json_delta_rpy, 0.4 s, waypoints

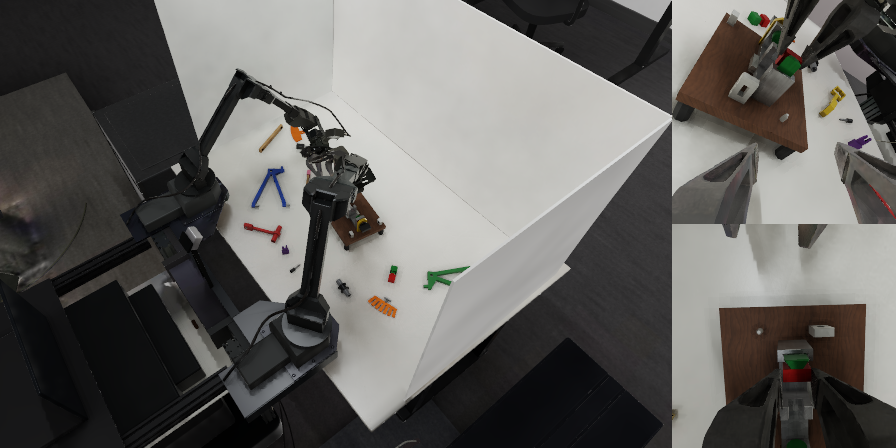R 365 7 111, 5 28 -96, 98 -18 0, 19. L 371 121 95, -34 -89 -32, -82 11 56, 55. Camera -222 -696 1231, 36 46 -81, 79 -61 0

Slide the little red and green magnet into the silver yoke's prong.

{"right": {"position": {"x": -0.5, "y": -0.6, "z": -5.6}, "rotation": {"roll": 0.0, "pitch": 0.6, "yaw": 0.1}, "grip": 0.00}, "left": {"position": {"x": 0.2, "y": -0.1, "z": -0.5}, "rotation": {"roll": 0.1, "pitch": -0.3, "yaw": 0.0}, "grip": 0.82}}
